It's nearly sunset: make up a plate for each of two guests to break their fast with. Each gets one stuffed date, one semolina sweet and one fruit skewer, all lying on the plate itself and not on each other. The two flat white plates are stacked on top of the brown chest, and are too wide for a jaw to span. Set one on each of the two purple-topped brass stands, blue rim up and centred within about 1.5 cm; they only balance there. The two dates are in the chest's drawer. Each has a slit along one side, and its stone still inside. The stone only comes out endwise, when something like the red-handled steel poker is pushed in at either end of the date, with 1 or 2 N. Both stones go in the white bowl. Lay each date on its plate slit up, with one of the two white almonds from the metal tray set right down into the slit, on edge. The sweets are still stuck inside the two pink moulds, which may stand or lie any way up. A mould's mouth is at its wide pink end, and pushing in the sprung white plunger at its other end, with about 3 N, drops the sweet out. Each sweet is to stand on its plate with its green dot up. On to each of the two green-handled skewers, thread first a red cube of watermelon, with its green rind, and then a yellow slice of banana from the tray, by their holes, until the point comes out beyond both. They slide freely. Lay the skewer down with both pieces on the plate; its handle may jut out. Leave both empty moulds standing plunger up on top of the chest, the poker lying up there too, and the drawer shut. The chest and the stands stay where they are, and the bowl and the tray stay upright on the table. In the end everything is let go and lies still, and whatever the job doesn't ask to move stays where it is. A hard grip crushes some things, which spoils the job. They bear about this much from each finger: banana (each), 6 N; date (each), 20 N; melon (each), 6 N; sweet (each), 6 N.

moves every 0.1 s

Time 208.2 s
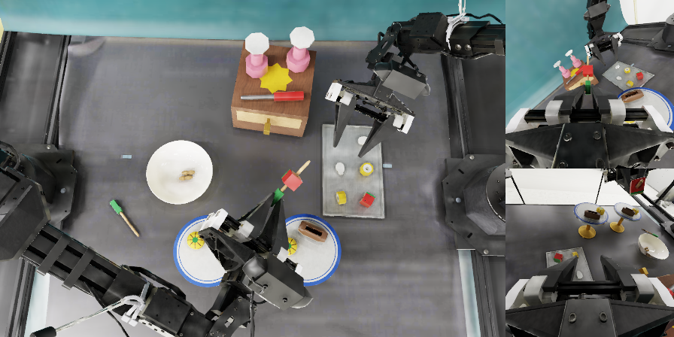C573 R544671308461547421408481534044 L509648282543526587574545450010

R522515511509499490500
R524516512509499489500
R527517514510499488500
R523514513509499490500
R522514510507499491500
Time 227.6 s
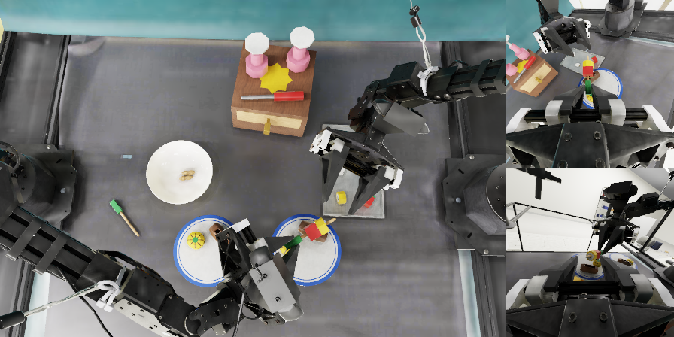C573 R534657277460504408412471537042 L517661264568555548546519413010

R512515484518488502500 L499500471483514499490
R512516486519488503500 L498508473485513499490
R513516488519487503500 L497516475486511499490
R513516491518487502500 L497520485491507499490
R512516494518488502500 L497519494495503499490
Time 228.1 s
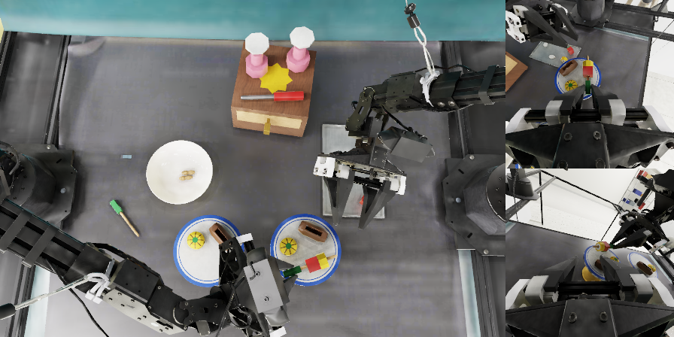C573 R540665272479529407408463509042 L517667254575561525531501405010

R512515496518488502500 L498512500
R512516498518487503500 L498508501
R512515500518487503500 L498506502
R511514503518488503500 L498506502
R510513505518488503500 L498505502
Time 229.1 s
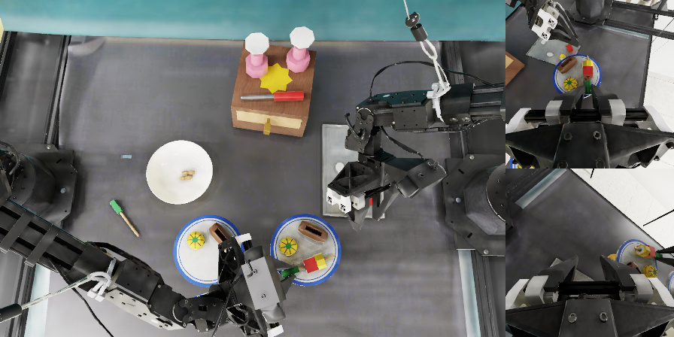C573 R551678275511573433417469453042 L516670254575562525531500405010

R506506516519488502500
R505504517519488503500
R504502519518488503500
R503501520518488503500
R501499522518488503500
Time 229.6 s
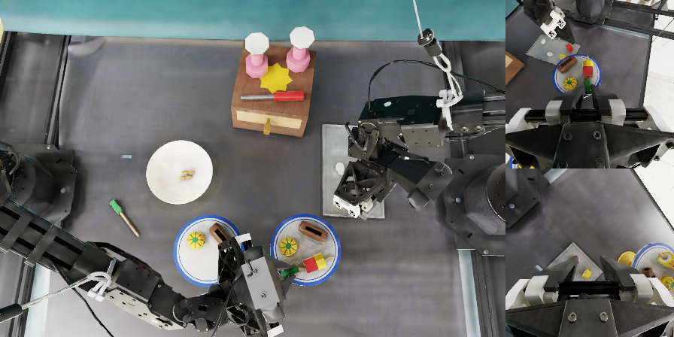C573 R555680283520589458430483431042 L516670254575562525531500405010

R501497522519488503500
R500498521518489503500
R499500519516490503500
R498501515512492503500
R498503509507495502500
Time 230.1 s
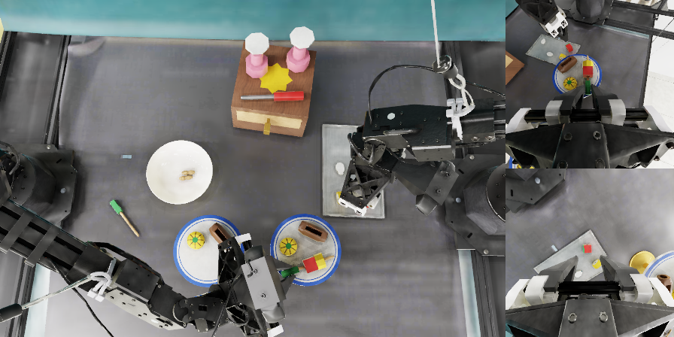C573 R556681291523596482442499419042 L516670254575562525531500405010

R499505504504498502500
R500507501
R502509500
R504510499
R504510499
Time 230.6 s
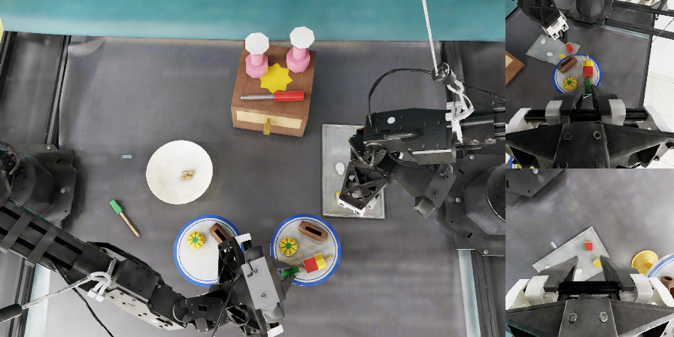C573 R555683292520597485443499418042 L516670254575562525531500405010

R504508499
R504505499
R504504499
R503503499
R502503499
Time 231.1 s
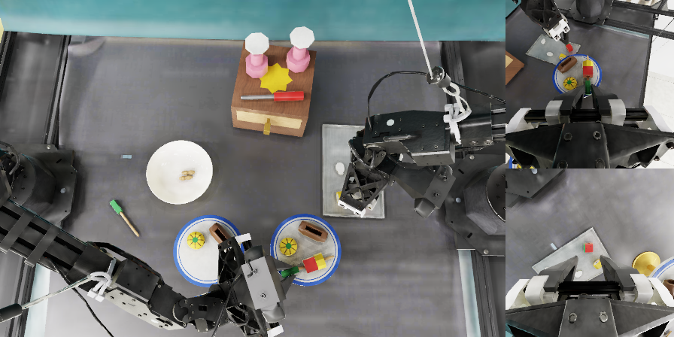C573 R556684291521597485443500418042 L516670254575562525531500405010

R502502500
hold
hold
hold
hold
L500500500501500500514
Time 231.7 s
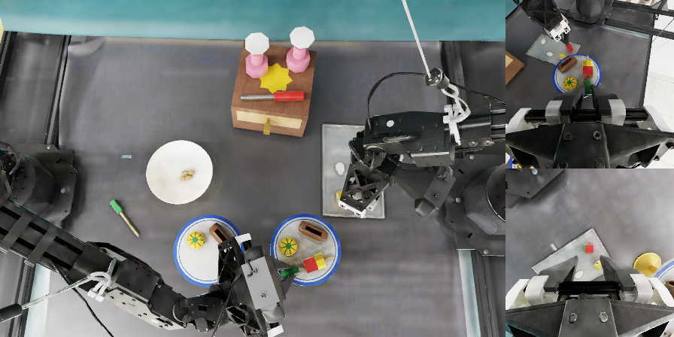C573 R556684291521597485443500418042 L516670254575562525531500405011

L500499500500500500514
L500500500500500500511
hold
hold
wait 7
L496490498
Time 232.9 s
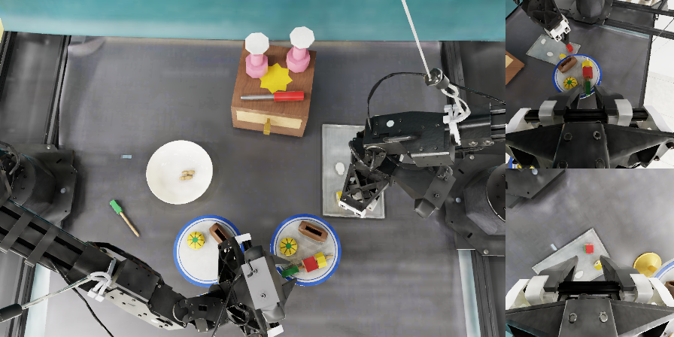C573 R556684291521597485443500418042 L516670254574562525531500405023

L491480496
L483470500501505503500
L476464504500509505500
L475475513500512507506
L477487520500514509506
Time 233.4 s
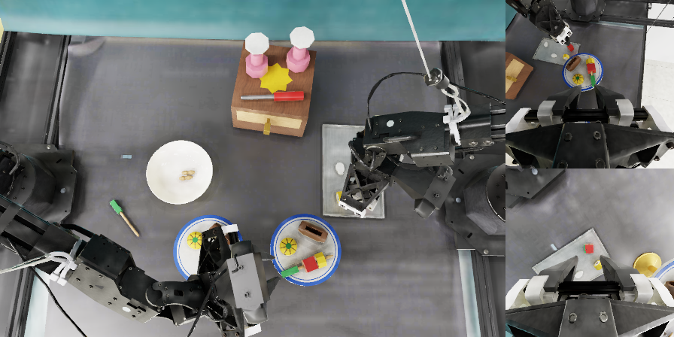C573 R556684291521597485443500418042 L508662256572567518518507402027

L478497525500514510500
L477500524500513509500
L475499520500512508500
L474500518500512508500
L472502517499511508500
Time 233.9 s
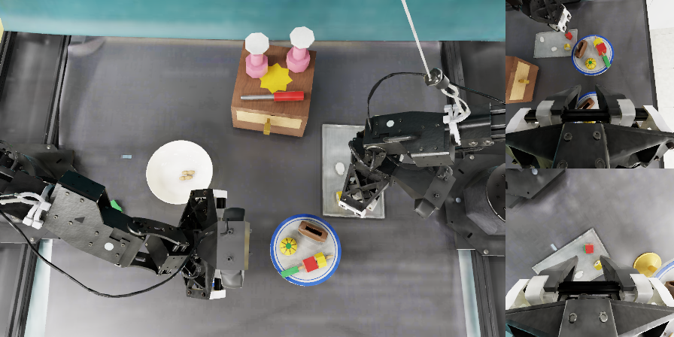C573 R556684291521597485443500418042 L497662266563577506495512401029

L471504517499511508500
L470505516499511508500
L468504516500511507500
L465506516500510508500
L463507515500511509500
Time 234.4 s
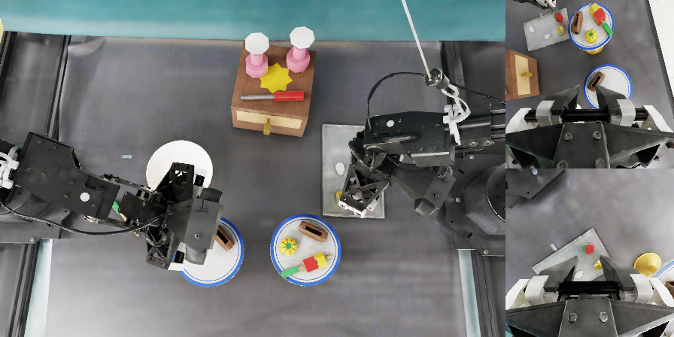C573 R556684291521597485443500418042 L483665274553585498473514405029

L475505510499506506500
L475506509499506506500
L469508510500509507500
L471508510499508506500
L470509509499508507500
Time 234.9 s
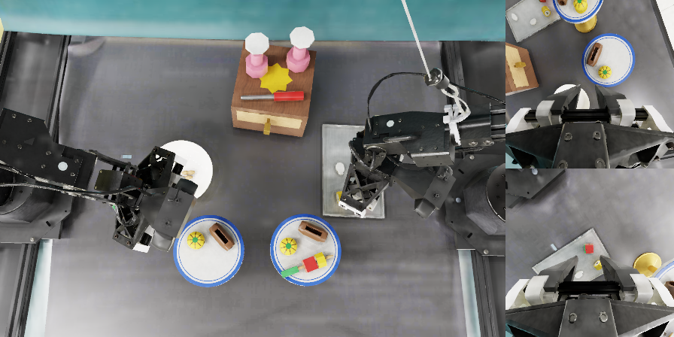C573 R556684291521597485443500418042 L471667279544590493458513410029

L465511509500509508500
L463511510500509508500
L463511510500509508500
L461512509500509508500
L460513509500510509500
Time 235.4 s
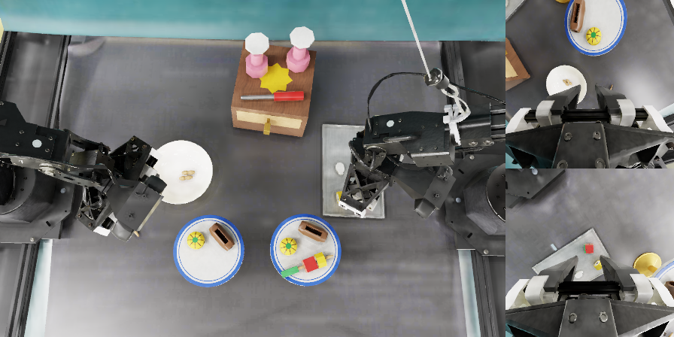C573 R556684291521597485443500418042 L454671284532594489442510419029

L460513509500510509500
L459514508500510509500
L459514507500510509500
L474510504500506507500
L477512502499505506500
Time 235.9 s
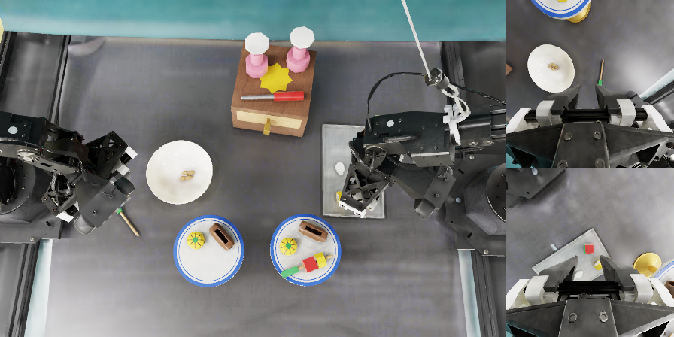C573 R556684291521597485443500418042 L439675289520597488430506429029

L476515502499505507500
L476515502499505506500
L479514501499504506500
L482512500499504505500
L487510500499502504500
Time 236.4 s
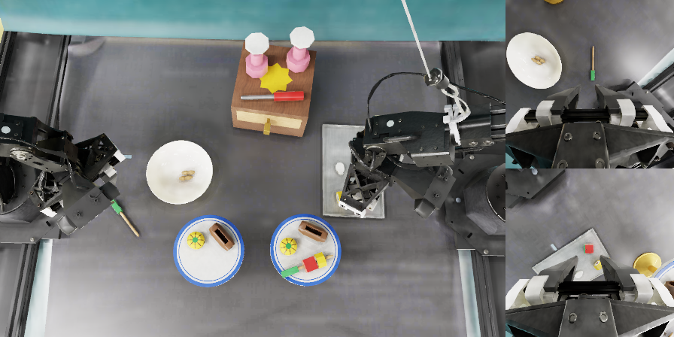C573 R556684291521597485443500418042 L431679290514598488424503435029

L492511499498501503500
L496512498498500503500
L498512497
L499512496
L499513496
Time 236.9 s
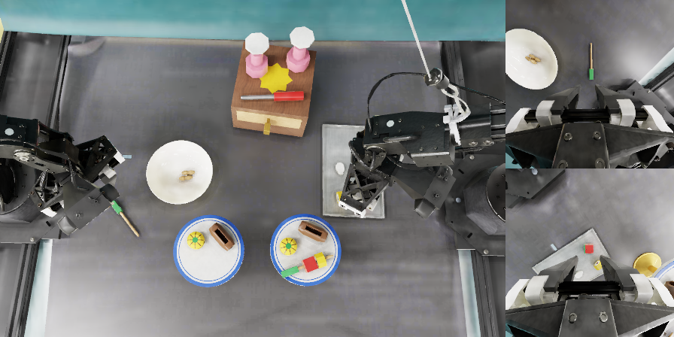C573 R556684291521597485443500418042 L430682291513598488423502436029

L499511496
L498509496
L498506496
L498506496
L498505496
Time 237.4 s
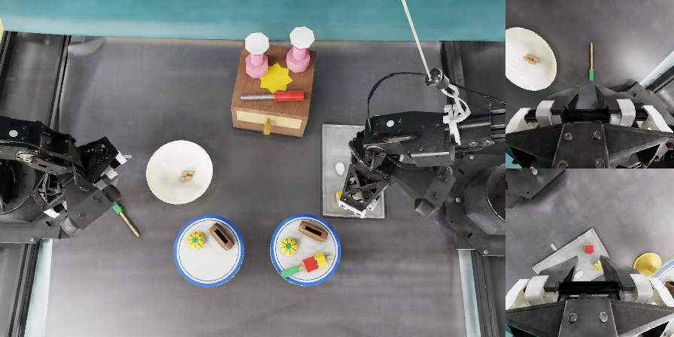C573 R556684291521597485443500418042 L430683291513598488424502436029

L498505496
L498503497
L499502498
L499502499
hold
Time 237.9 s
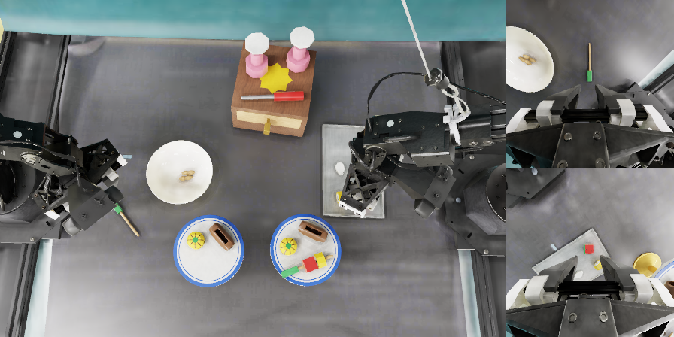C573 R556684291521597485443500418042 L429685290511598486424500435029

hold
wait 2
R502510499 L500510498
R503517498500499500500 L501518496500501500500
R503520498 L500520496
R503518497500498500500 L500517497
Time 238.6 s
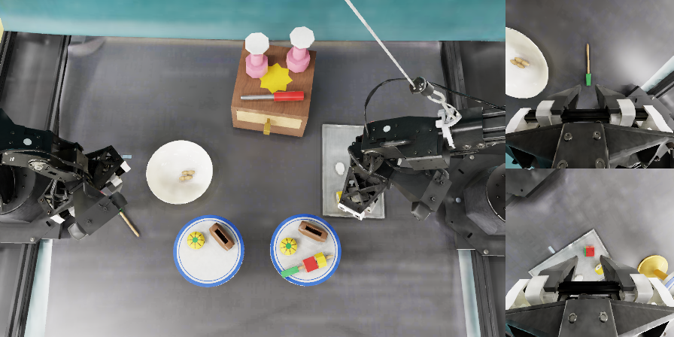C573 R557689291521597486443500418042 L429690289511598486423499436029

R502512497 L500512498
R502510497 L501510499
R503509497 L501509500
R502509498 L501509499
R502509498 L501508499
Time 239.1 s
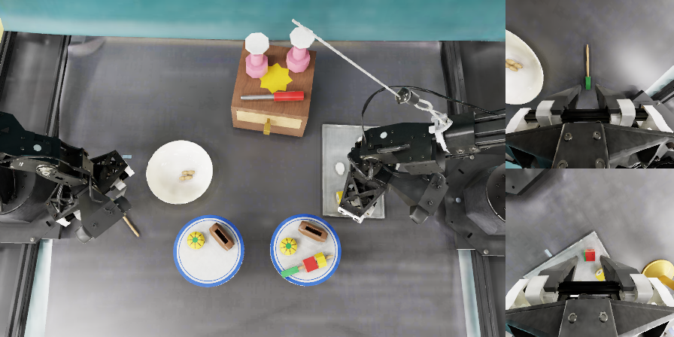C573 R557693291521597486443501418042 L429694288511598486423500436029

R502509497 L501508499
R502509497 L500509499
R502507497 L500506500
R501504498 L499504500
R501502498
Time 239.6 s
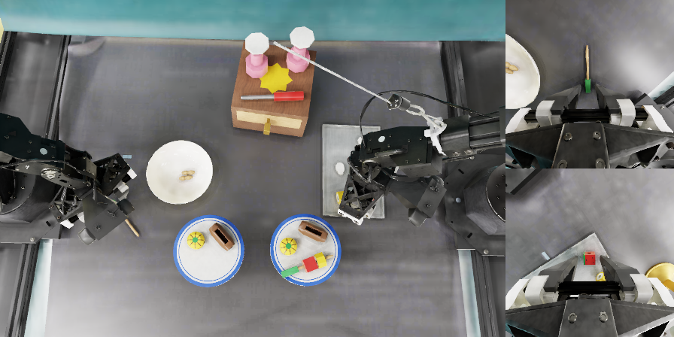C573 R558696290521597486443501418042 L430697288511598486423500436029

R501501499
hold
hold
hold
hold
hold
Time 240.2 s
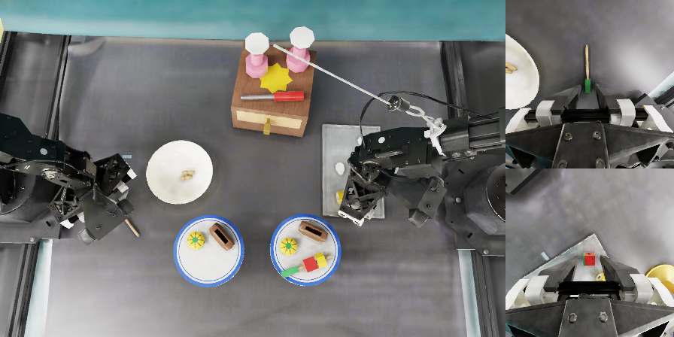C573 R558696290522597486444500417042 L430697288511598486423499436029

R500500500500500500477 L500500500500500500471
R500500500500500500477 L500499500500500499471
R500500500500500500488 L500499500500500500485
L500499500500501500490
L501500500500500500490
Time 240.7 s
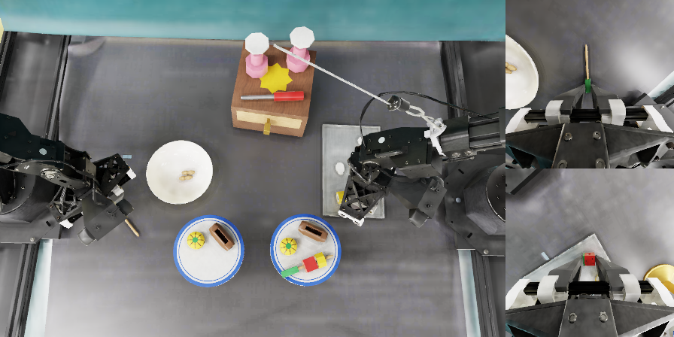C573 R558696290522597486444500417022 L429697288511598486423499436010

L501499500500500500490
hold
hold
hold
hold
hold
L502499500
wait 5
R500489500 L501489500
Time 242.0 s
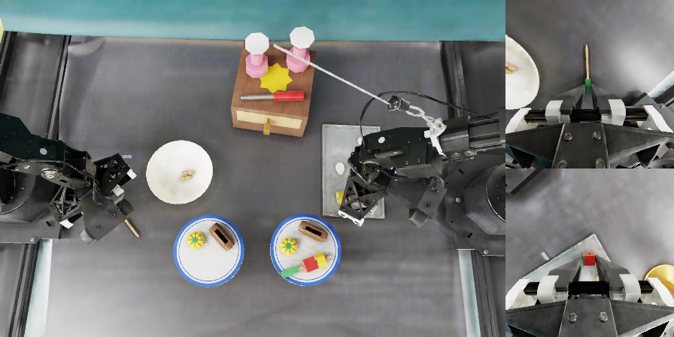C573 R558696290522597486444501417022 L430697288510599486423499437010

R500479500 L501479500
R486463496495501503500 L509469504503499495490
R472453491491503506500 L516464508505498491490
R462456489488505508500 L520472510506498489490
R461464491488506508500 L522482511507498488490
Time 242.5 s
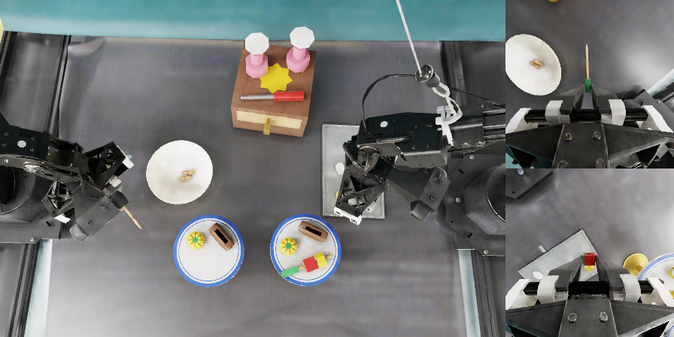C573 R552683286518595475443490418022 L434685290519598492425510435010

R462470492488506508500 L523489510507498488490
R462474493488506508500 L524489510507498488490
R460473492487506509500 L525487511507498487490
R463476494488506508500 L523487511506499488490
R462474495487506508500 L523486511506499488490
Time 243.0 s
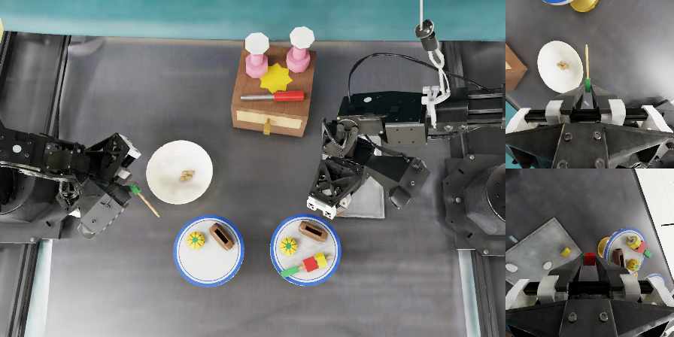C573 R537673282507590458440470426022 L444681295535594503430528435010

R460472495486506508500 L523484511506498487490
R463474498488506508500 L522484510506498488490
R463472499488506509500 L522482509506498487490
R462470498486506509500 L523480510507498487490
R465471500487506508500 L520481509507499488490
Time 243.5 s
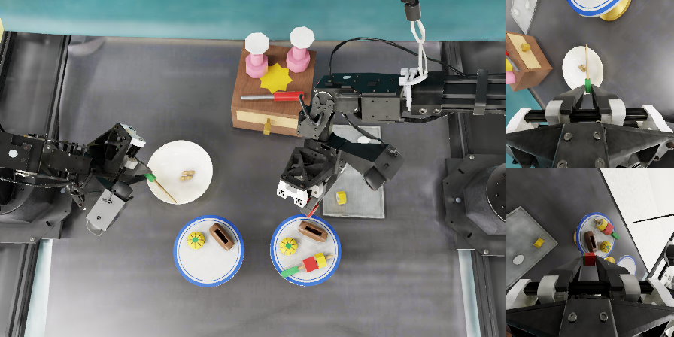C573 R523665280495581441439451438022 L452676299550586513439545435010

R465469501487507508500 L520479509507499488490
R463467502486507509500 L521477510507499487490
R468470503488506508500 L519478509506499488490
R465466506486507509500 L519475509507499487490
R461460506484507510500 L520472510508499486490
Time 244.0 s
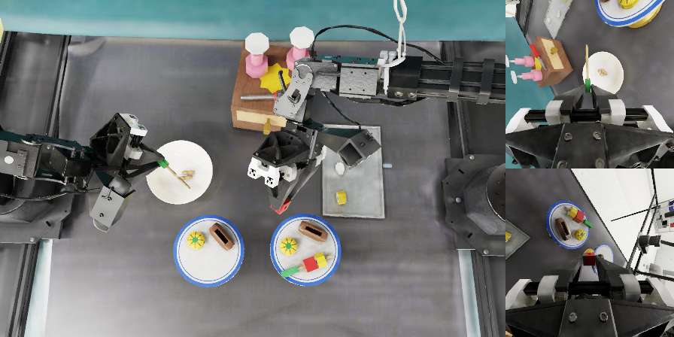C573 R509655280483567428440435453022 L459668304562575522450560438010

R458457509482508512500 L521468510509499484490
R459457512481508512500 L520467509509499484490
R462464516483507511500 L516469508508499486490
R468471519487506509500 L513472506507500488490
R473475518490505508500 L511475506506499490490
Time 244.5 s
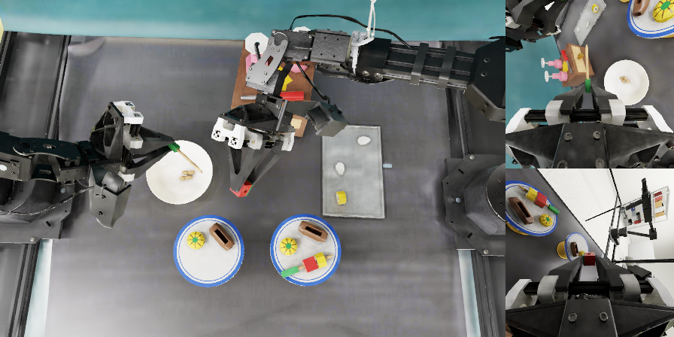C573 R494645284470547417445420475022 L466657307575559531464575444010

R479478515493504507500 L508480505505499492490
R485482512495503505500 L507482504504499493490
R489484511498502504500 L506482504504499493490
R492486509499502503500 L506482503503499493490
R493487509499502503500 L505485502503500494490
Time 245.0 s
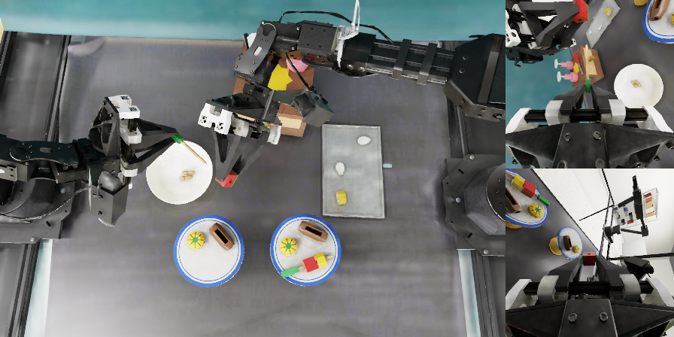C573 R490644287468542415447418479022 L468652309579551535472581448010

R494487509499502503500 L505486502503500495490
R493486510499503503500 L504486503502499495490
R494486509499502503500 L504486502502499495490
R494485509499502503500 L504487502502500495490
R495485507499502503500 L503489501501500496490
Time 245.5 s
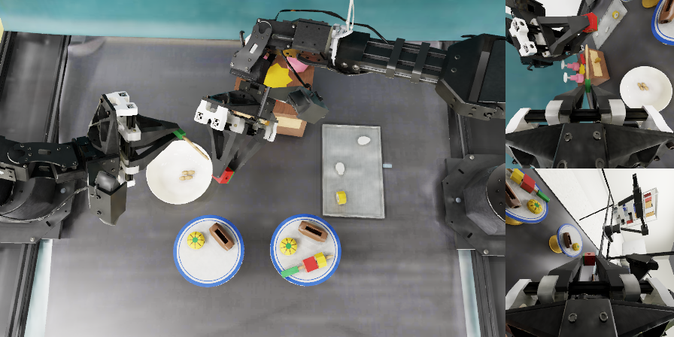C573 R488645289467542415448417479022 L470648309581546537476583450010

R497485506499502503500 L501492501
R497485505499502503500 L501494501
R497485505499502502500 L501494501
R497485505499502503500 L501495501
R498488504 L501495501
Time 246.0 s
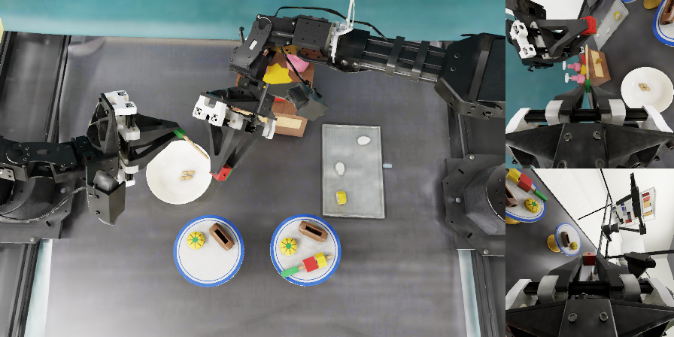C573 R487643290466541415448417481022 L470648309581545537477584450010

R499491503 L501495501
R500492501 L501498501
R500494500
R501495500
R500495500
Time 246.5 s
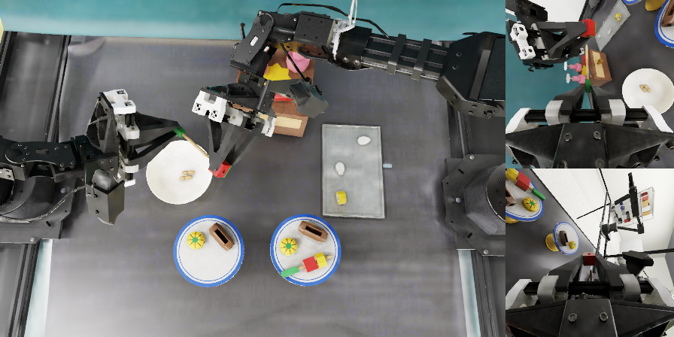C573 R487642290465540415449416481022 L470647309582544537478584450010

R500497500
hold
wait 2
R498500501
R497500502
R495502504
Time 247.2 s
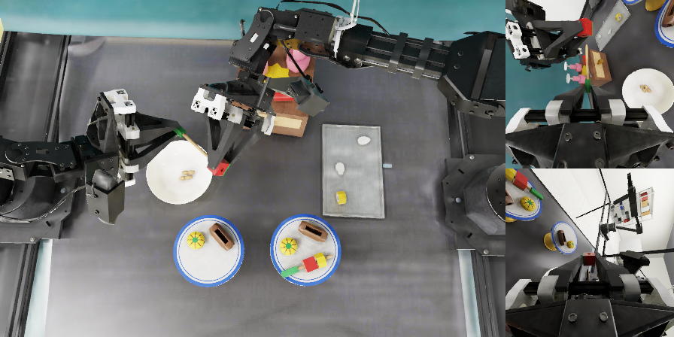C573 R487640291464540416450415481022 L470647309582544537478584450010

R495505505
R493509506
R495510505
R497510503
R499510501
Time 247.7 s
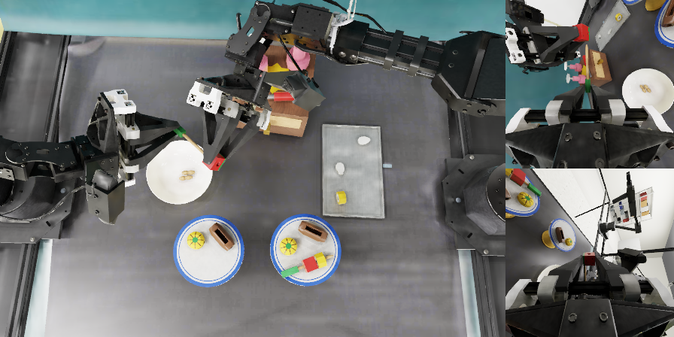C573 R485639292464540416451415481022 L470647309582544537478584450010

R499510501
R499510501
R499510501
R499508501
R500505500
R500503500
